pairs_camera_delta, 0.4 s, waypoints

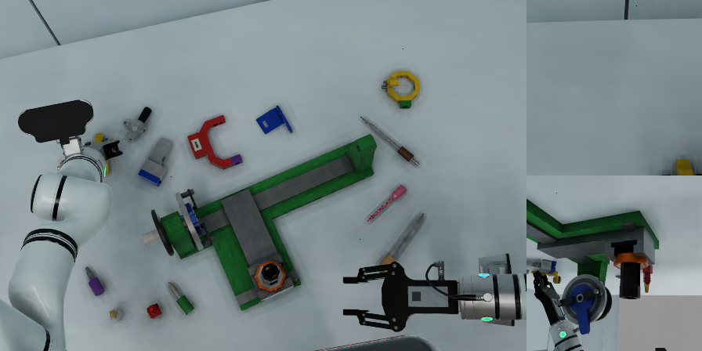R 122 163 885, -96 4 29, -3 97 -23, 35. L -279 -49 1102, -12 -23 96, 97 -23 7, 22. Camera 1063, 0 -27 -96

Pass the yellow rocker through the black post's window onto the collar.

R: position x=+0 y=+0 z=+0 | L: position x=+2 y=-2 z=+2 rotation rx=-0.4 ry=+0.3 rz=+0.4 grip=-22
